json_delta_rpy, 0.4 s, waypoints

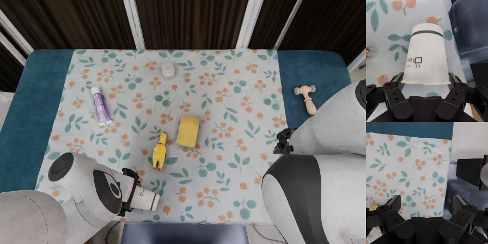R 330 -242 305, -2 0 -100, -100 -2 2, 85. L 316 154 41, -8 -30 -95, -96 26 0, 70. Camera 211 -16 867, 41 0 -91, -3 -100 -1

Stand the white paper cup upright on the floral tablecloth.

{"left": {"position": {"x": -2.0, "y": -2.0, "z": 17.4}, "rotation": {"roll": 1.5, "pitch": -0.5, "yaw": 1.4}, "grip": 0.83}}
